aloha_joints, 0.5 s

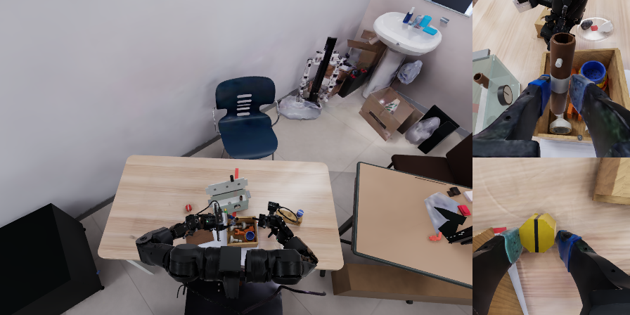R joints 16 32 -42 78 57 -32 -44, 292 -147 24, 32 9 -94, -14 -98 -14, 30. L joints -30 -52 70 95 -22 -25 -12, 243 15 164, 22 -89 -39, -97 -16 -18, 16. Camera -161 -4 1321, 54 1 -84, 4 -100 1
[-0.527, -0.909, 1.221, 1.663, -0.392, -0.428, -0.214, 0.18, 0.287, 0.562, -0.734, 1.353, 1.003, -0.551, -0.765, 0.33]

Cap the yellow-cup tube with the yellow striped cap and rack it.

[-0.530, -0.907, 1.222, 1.660, -0.393, -0.429, -0.218, 0.00, 0.260, 0.650, -0.674, 1.614, 0.906, -0.590, -0.953, 0.00]
